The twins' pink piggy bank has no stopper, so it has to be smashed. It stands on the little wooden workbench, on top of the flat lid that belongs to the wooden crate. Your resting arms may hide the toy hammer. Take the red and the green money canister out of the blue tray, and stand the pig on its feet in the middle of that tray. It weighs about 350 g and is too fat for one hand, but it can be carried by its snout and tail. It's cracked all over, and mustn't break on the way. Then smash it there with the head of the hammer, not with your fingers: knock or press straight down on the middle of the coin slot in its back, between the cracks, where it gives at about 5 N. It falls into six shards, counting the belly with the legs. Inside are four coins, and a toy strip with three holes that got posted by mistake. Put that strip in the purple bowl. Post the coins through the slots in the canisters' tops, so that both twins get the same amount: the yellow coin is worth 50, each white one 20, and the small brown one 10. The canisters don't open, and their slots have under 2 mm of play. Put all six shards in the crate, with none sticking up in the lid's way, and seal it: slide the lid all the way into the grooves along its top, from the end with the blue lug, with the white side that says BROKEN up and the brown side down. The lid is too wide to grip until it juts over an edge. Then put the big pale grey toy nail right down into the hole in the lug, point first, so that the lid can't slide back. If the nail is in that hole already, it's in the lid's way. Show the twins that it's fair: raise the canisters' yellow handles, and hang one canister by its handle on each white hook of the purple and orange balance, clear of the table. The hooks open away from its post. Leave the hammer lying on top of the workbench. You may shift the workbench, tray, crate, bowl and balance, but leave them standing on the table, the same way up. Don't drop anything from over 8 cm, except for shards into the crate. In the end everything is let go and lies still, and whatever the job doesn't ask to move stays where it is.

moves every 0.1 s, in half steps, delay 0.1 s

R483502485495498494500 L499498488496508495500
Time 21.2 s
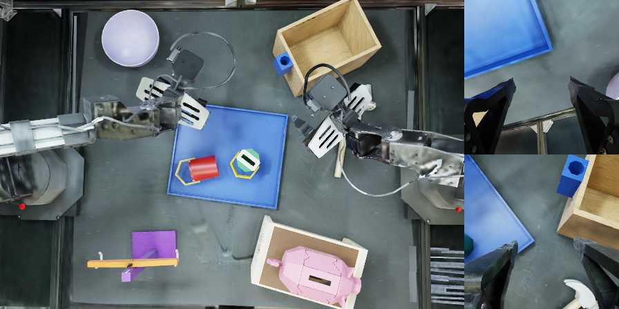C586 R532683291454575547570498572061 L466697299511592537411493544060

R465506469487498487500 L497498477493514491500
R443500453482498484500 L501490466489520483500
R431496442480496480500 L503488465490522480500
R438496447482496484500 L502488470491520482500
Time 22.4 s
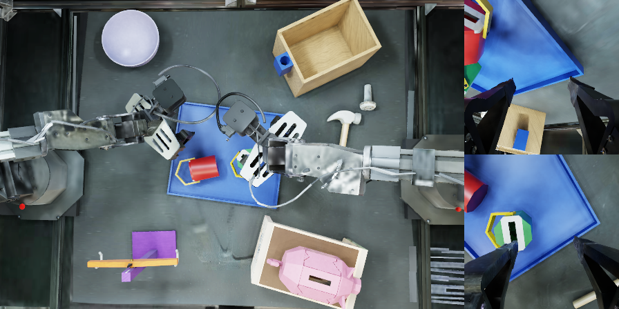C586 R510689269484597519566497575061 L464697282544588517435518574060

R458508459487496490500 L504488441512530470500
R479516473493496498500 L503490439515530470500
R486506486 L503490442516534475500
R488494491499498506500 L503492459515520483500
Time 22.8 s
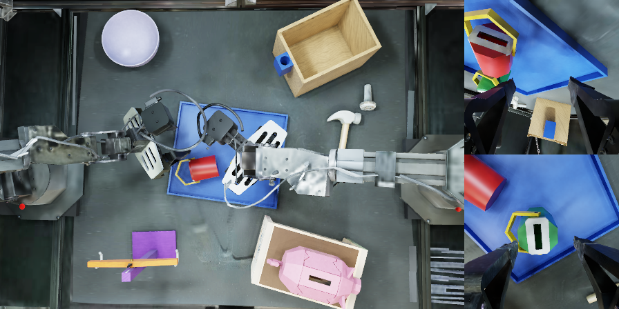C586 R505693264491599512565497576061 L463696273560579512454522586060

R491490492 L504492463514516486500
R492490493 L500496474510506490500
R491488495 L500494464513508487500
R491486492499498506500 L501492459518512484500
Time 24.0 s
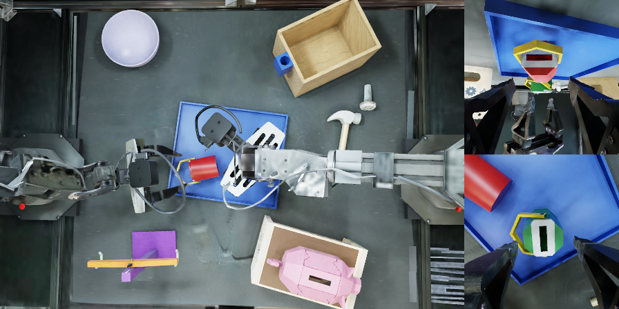C586 R503693263489599511565498576061 L464697259575565512483502598060

R498496501 L521504501
L522498503
L522498505
L519500505
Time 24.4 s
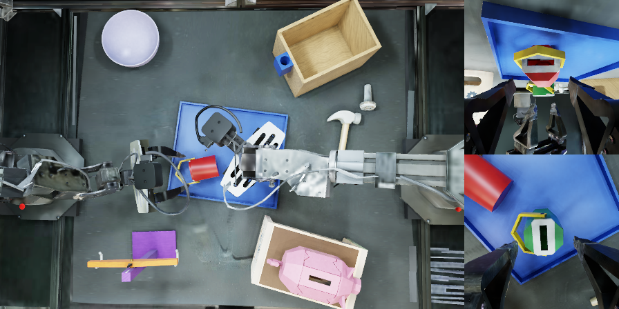C586 R503692263489599511565499576061 L466699258575565511484501599060

L518496506
L513496507
L512496509
L512494509
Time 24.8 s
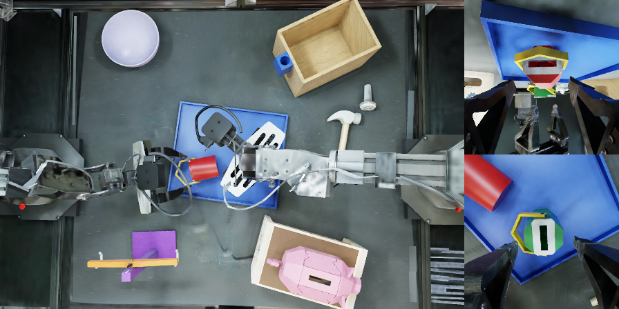C586 R503692263489599511565499576061 L467700258575565511485501599060

L511492507
L511492507
L508494507
L504496505
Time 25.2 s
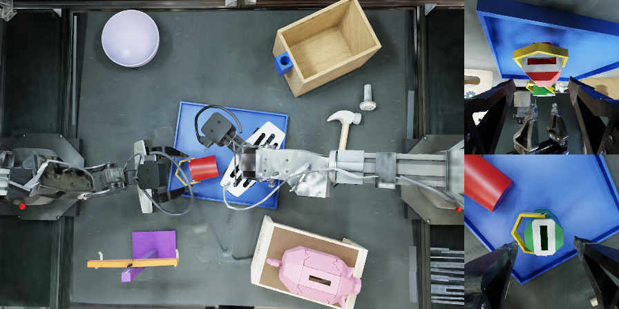C586 R503692263488599511565499576061 L468699259576564512484501599060

hold
hold
hold
R504506499 L506504501502496499500
R506510495500498500500 L513506500502492499500
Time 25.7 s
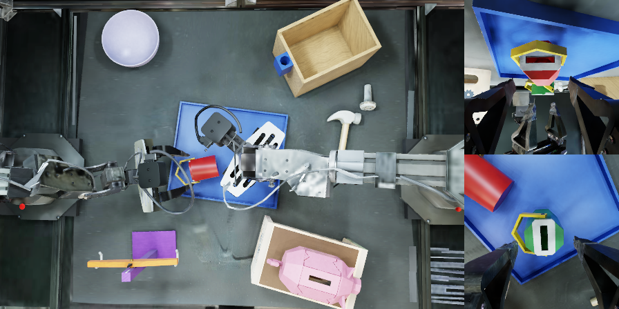C586 R503692263488599511565499576061 L468699259576564513483501598060

R509520493 L520510500500490500500
R514528492 L523514497500490500500
R512532493 L524516499
R511530494 L523514497
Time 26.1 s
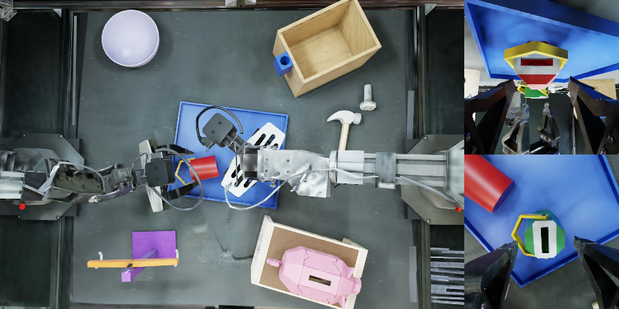C586 R503694263487598511564500577061 L471701260575564518475501597060

R508532494 L523516500
R508538497 L523516500
R509536495499498493500 L517510499
R509534495499498493500 L514508502
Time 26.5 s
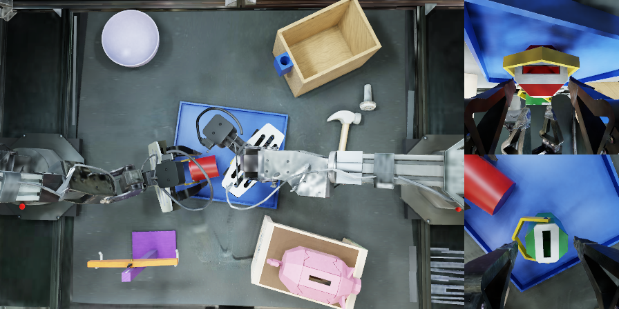C586 R502696263485598511564501577061 L475704260575564518475501597060

R509528495499498493500 L512508503
R509528495499500493500 L514508504
R510526497 L512508506
R508524497 L512506503
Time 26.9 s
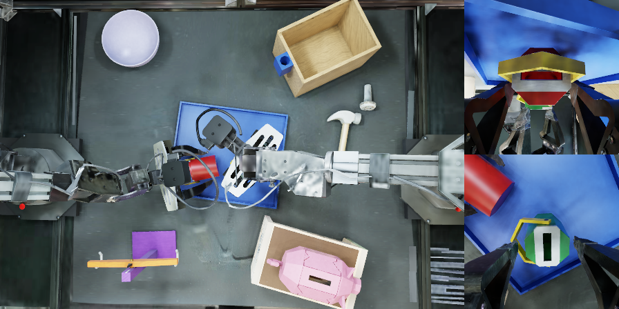C586 R503698263486598511564500577061 L478706261575564518476501597060

R508520497 L512506503
R508518497 L507504502
R508520497
R508518497
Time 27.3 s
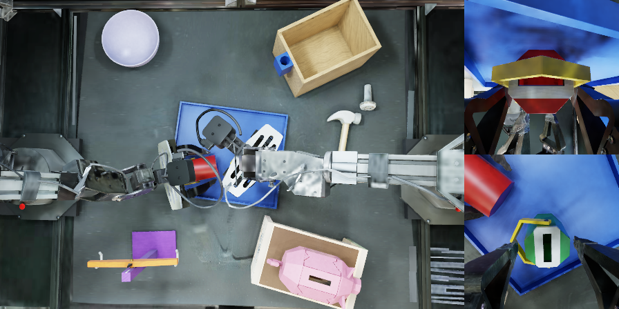C586 R503698263487599511564500577061 L479707261575564518476501597060

R506514495
R506510498
R505506496
R506506498
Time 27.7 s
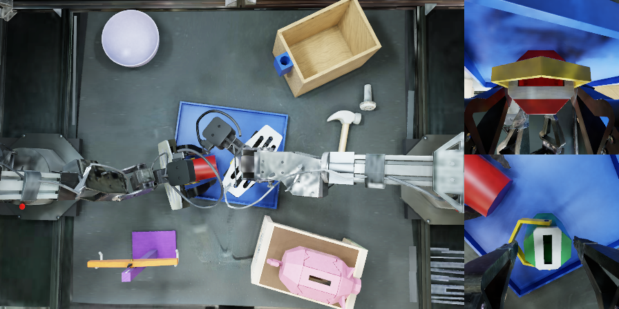C586 R503700262488599511564499577061 L479707261575564518476501597060

hold
hold
hold
hold
R498500501501500502481 L500498500499500498481
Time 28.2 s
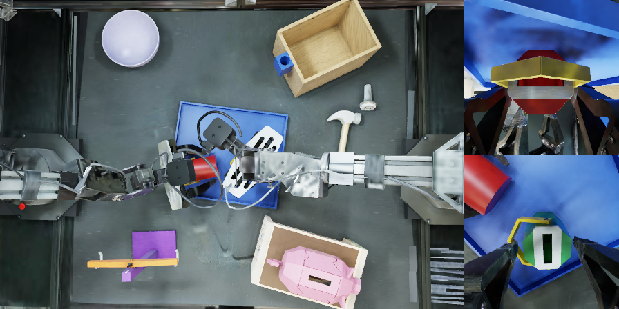C586 R504700262489599511564499577061 L479707261575564518476501597060

R501500502500500500481 L500498500499500498481
R500500500500500500489 L498500501500500500489
R498498501500500500492 L498500501500500500493
R500498500500500500492 L499500498500500500493
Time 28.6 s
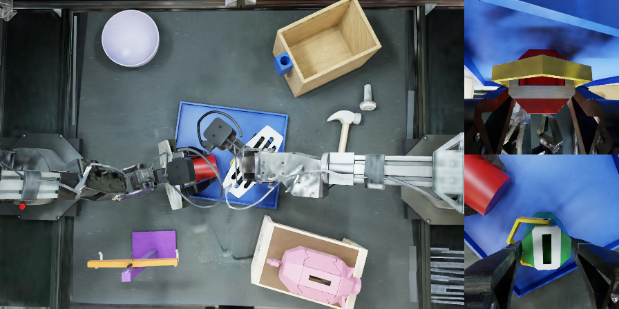C586 R504701262488599511564499577050 L480707261575563518476501597050

R500498500500500500492 L498500501500500500493
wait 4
R497474500500498503490 L500480500
R493446501499498506490 L500458500500500497490
R520444500499484506490 L488452507499506508490
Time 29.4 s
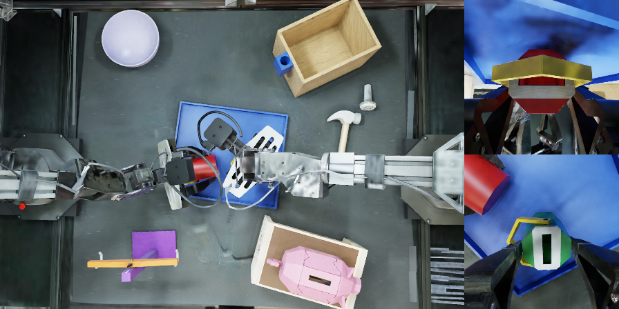C586 R504700262490599511563498577050 L480705261576563518476501597050

R546450500501470507490 L474458515496510521490
R541468501501476504490 L478476515495508517490
R545482503498476504490 L477492516495510522490
R557488504498468504490 L471502515498516530490
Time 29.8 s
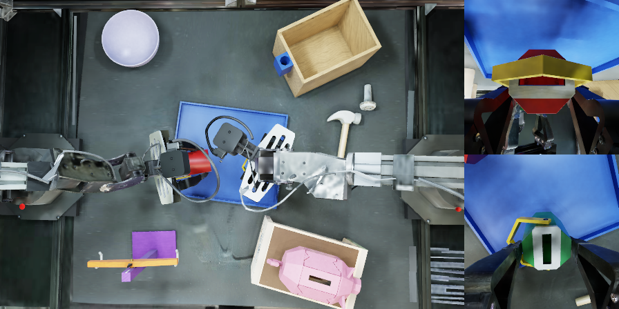C586 R511695261488599509551498586050 L475699264570570513480501598050

R558488505499464506490 L467502523498516537490
R551492506501462504490 L470500521498516532490
R529492505500478503490 L481498515503510526490
R521494504498478504490 L481500515507514528490
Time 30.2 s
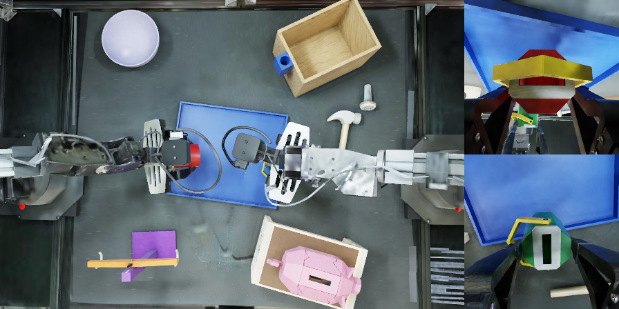C586 R521694261485599506529498596050 L468699267556583506488501599050

R518494504498470504490 L479500519508520532490
R515492503498464504490 L472504522506520536490
R511494504500462503490 L470506524505518539490
R507494502500462503490 L472508519505518542490
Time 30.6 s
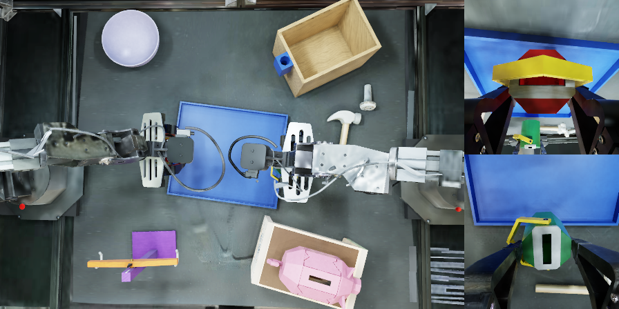C586 R525694261484599503508498600050 L462699271539592504499496600050

R504494499498462504490 L475506520507518541490
R506494501497462502490 L474506518507516541490
R504494502497462502490 L476504519507516541490
R507496502498464501490 L478502517507518541490
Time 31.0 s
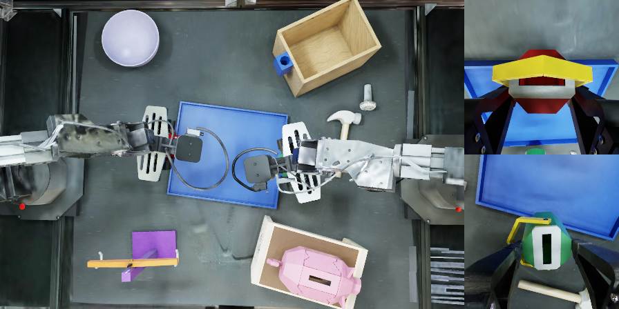C586 R527694261484599498481498598050 L456699274515599504510494599050

R506494501500464503490 L480502516508518539490
R504494499500462503490 L480502516508516539490
R506494501498462501490 L480502513508516539490
R504496499498462501490 L481502512509516541490
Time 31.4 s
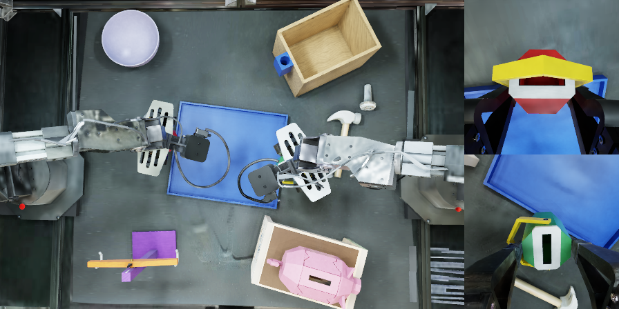C586 R528694260485599495456498590050 L451699278492599509520493598050

R503496500497462502490 L482500509508516542490
R501496502497462502490 L482500509508516542490
R500496503497462500490 L482500509509516541490
R498496501497464500490 L482500509509514541490
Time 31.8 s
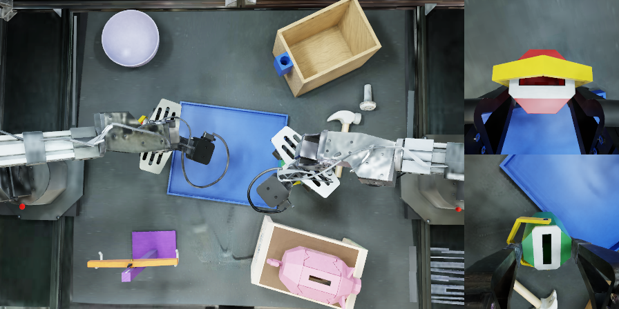C586 R530694260486599491434498575050 L447698281468594515529495595050

R497498500498464501490 L485500510511514543490
R498498501498462501490 L486508508511514540490
R498498501497462502490 L486518508510514538490
R500498500497462500490 L491528502505510526490
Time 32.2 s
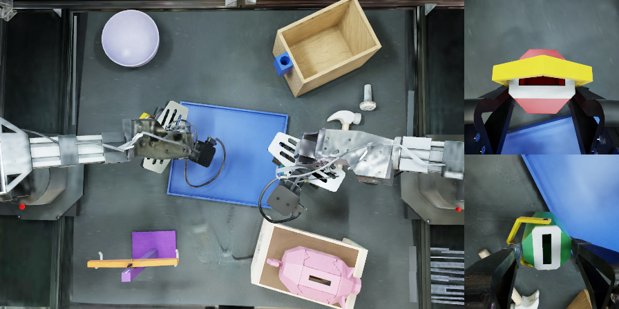C586 R531694260489599488418498558050 L445699283450584522536497593050

R498496501498462501490 L496530498503506513490
R499496498498462501490 L506524498
R499498498497462502490 L508518497
R499498498497462500490 L506510495
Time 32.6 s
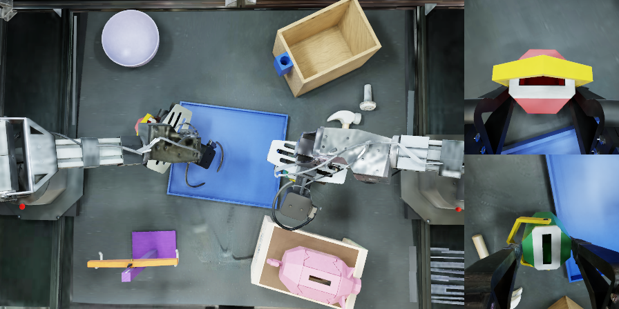C586 R532694261493599486405498531050 L443704284443578526540499592050

R499498498497462500490 L505502496
R500498497497460500490 L506500495
R502498496498460501490 L506498495
R504500492498460501490 L506498495
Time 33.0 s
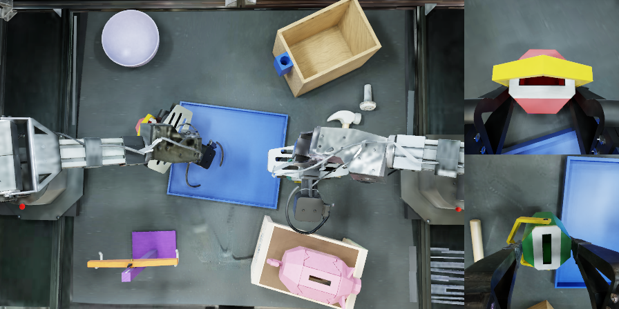C586 R532694261497599484400498506050 L443705284443578526540499592050

R503500488498460501490 L506498495
R504500482499458498490 L505498496
R504500479499458498490 L503498498
R506500475499458498490
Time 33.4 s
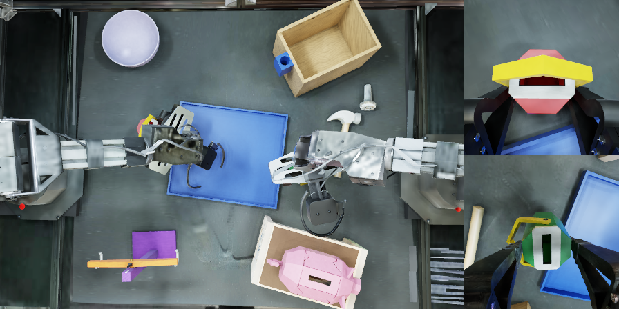C586 R533694259501599484402498480050 L444705284443578527541499591050

R507500474498458501490
R511502471497458500490
R513502472499458498490
R516504472499458498490
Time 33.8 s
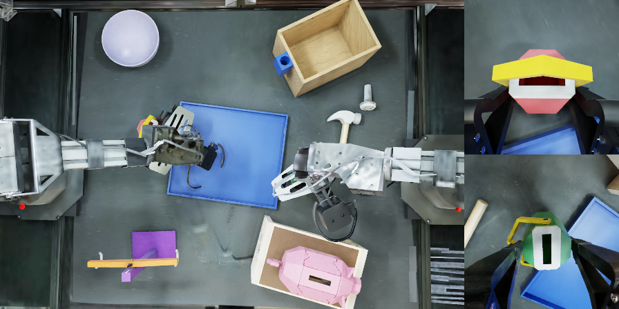C586 R534694255505599485411498455050 L444705284443577527541499591050

R516502472499458498490
R516502472499458498490
R516500472499458498490
R517508474499458498490
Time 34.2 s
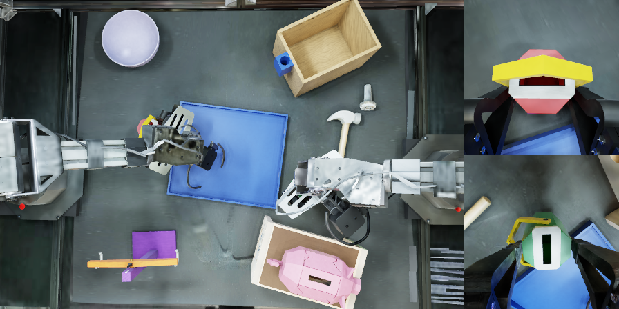C586 R535695251509599487426498433050 L444705284443577527541499591050

R517514476499462498490
R514514482500474497490
R509516488499486498490
R506520495499494496490
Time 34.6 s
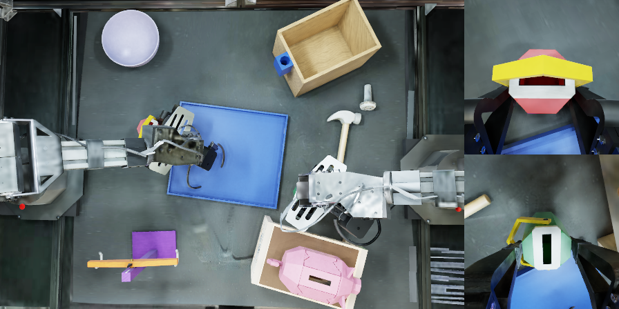C586 R536696247511599489440498420050 L444705284443577527541499591050

R506522498
R506522498
R506518498
R506518498
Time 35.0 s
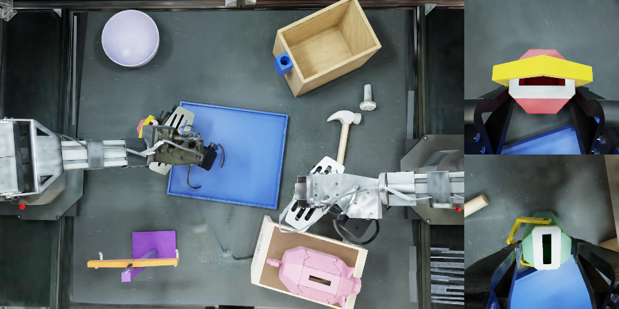C586 R536698247512599490442498419050 L444705284443577527541499591050

R506518498
R508514497
R506510498
R506508498
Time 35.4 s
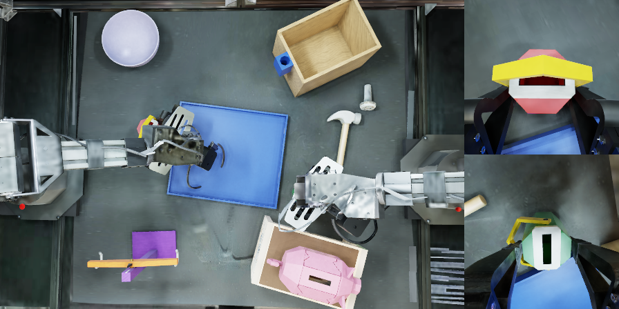C586 R536700247512599490442498419050 L444705284443577527541499591050

R506508498
R508506497
R508506497
R506506498
R503502498
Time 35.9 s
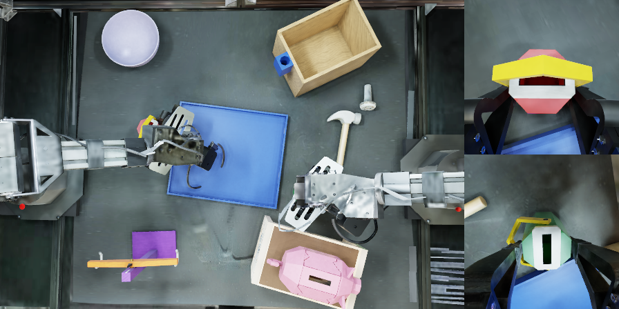C586 R537701247512599490442499419050 L444705284443577527541499591050

hold
hold
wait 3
R500500500500500500514 L500502500500498500514
R500500500498500501511 L500500500500498500512
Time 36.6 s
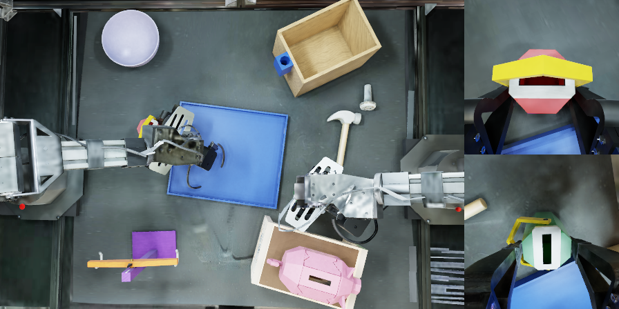C586 R537701247513599489442499418050 L444705284442577527541499591051

R496476501500500503509 L513484497500500497509
R490452500499500506500 L526466495501500494500
R490416497499508506500 L537448489
R492394493498514507500 L542436482
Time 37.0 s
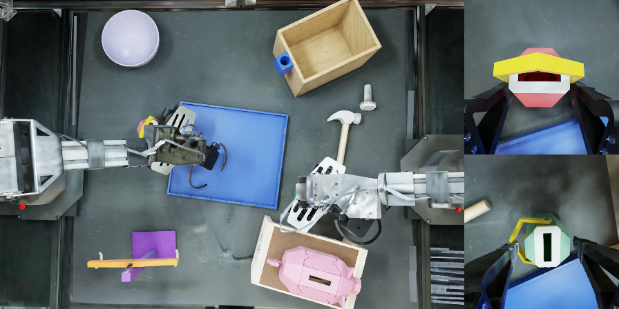C586 R538697247514598489442499418060 L446702283442577526540498592060

R495392491498520507500 L538438483497502490489
R497400487496522508500 L529446485494502482489
R497406487495524507500 L525452490491502479494
R499406486495526507500 L517460492489502476483
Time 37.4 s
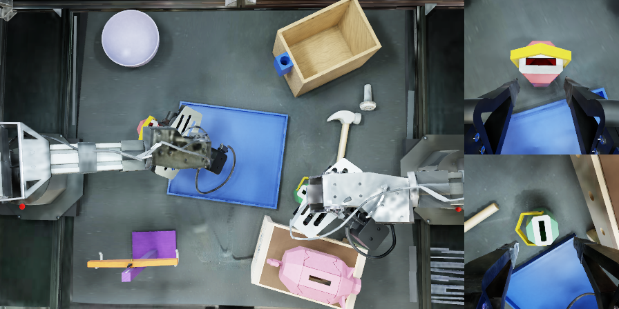C586 R539681245511598486433497426060 L451694281446581525540498592050

R500406484495526507500 L510464497488502471483
R500410484495526507500 L504472499489500473490
R502412480493530508500 L498472504488500469485
R503410478493536508500 L497472502484500464486
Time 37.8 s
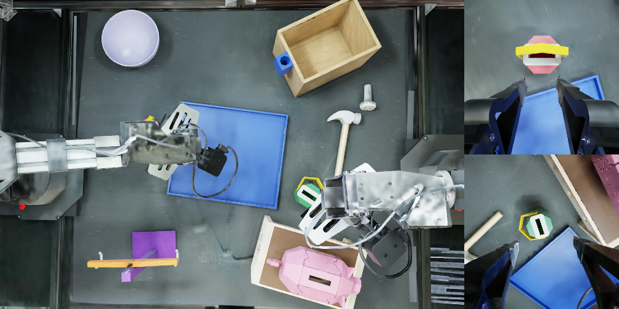C586 R541667243507598482421494438060 L453689279460589519541498591030

R504420476493540508500 L492476506483500460484
R506432475492540509500 L487482510482500458490
R506452475492540509500 L480488513483500460492
R507466474492540506500 L476494514482500461500
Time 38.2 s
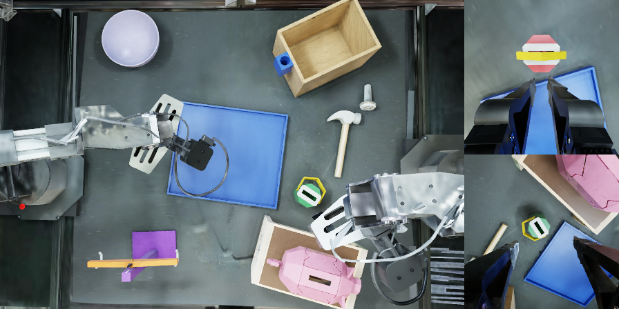C586 R544656239500597478409491460060 L451686281482598510541498591010

R507480474492540506500 L473496514482498461500
R509490475491540505500 L471498515483498460500
R509494475491540505500 L470502516485498461500
R509496475491542505500 L467504516484496464500
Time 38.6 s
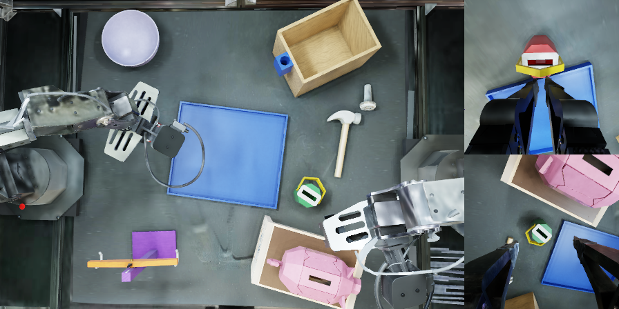C586 R546653235492596475402488485060 L446686283506600499542498591005

R507496474492542506500 L468510515485496468500
R507496474492540506500 L468514515485496468500
R507498477494540505500 L473518514485496471500
R507498477492540506500 L474518513486496473500
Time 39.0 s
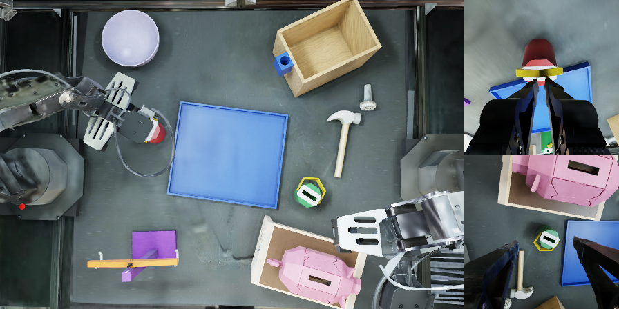C586 R549653230483595473402486511060 L441688286526596491542498591005

R505498478492540506500 L479522509485496478500
R505498478492540506500 L481524505485496481500
R505498478494540505500 L488494504490496485500
R505498478494540505500 L495460507494496489500
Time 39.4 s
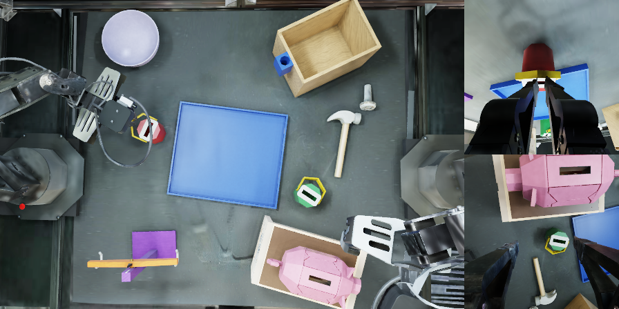C586 R552653226475593475408485537060 L437691288539591485541497591005

R505496478494540505500 L505438493498498494500
R504496479495538507500 L518426484
R498496484495526507500 L517444486
R497496487497520505500 L533460471500500497506
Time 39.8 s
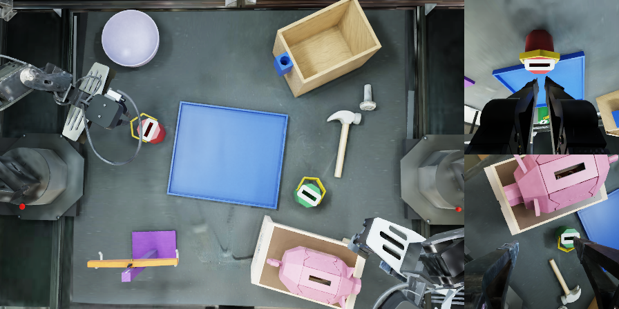C586 R554654222468592478420486558060 L438681287542589484539498592005

R499496488497524505500 L547470460499496498506
R500496484495526507500 L560468447
R497494487497516505500 L544478463
R497496490495518504500 L546478464500500497507
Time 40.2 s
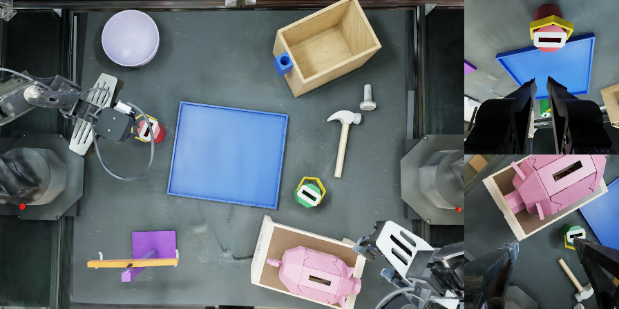C586 R555654219464591481429486569060 L444676279542589484538499593011

R499496488495524504500 L552478462498496497507
R500496484497526505500 L563476448
R497494487497516505500 L547484463
R496496488497516505500 L546482464500500497507
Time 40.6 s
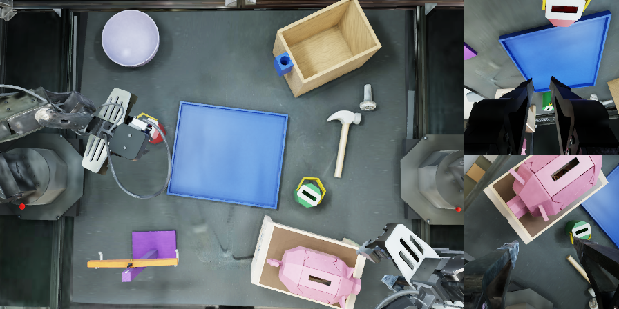C586 R556654217462591484439488578060 L451673271542589484536500593017

R497496490497522505500 L552476462499496498507
R502498483495526504500 L563470448500498497500
R497498487498516504500 L546478461
R496496488498516504500 L547478463500500497506
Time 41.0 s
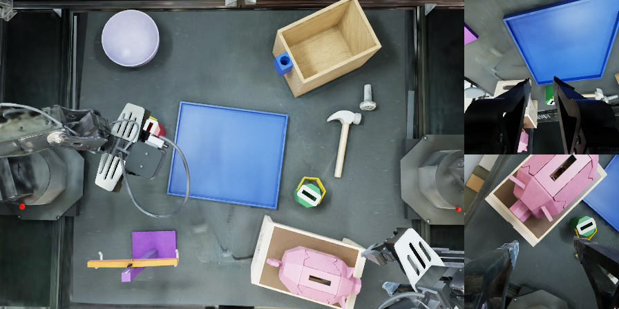C586 R557654215459590487450489586060 L459670264542589484534500594024

R497500487498522504500 L555474459500496497506
R499500483498526504500 L565470446
R496498485498516504500 L546480461
R494496487498516504500 L546478464500500497507
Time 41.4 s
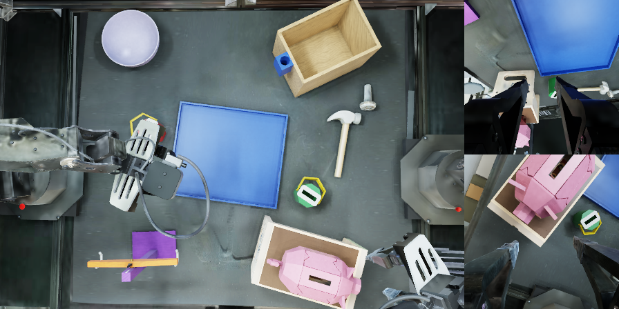C586 R558654213457590491460490591060 L465667257542589485532501595030

R494494487497522505500 L553474458500496497507
R498490481495526507500 L563468445
R498488478495526507500 L566468438500500497508
R495488478495526507500 L565468441500498497507
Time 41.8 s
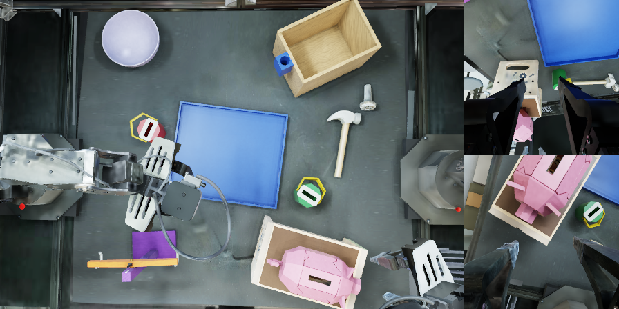C586 R560655211456589496475492596060 L474663249543589486530501595038

R495488478495526507500 L564468442
R495486478495526507500 L565466441499500496507
R497486477495526507500 L564466442499498496507
R497486477495526507500 L562468443
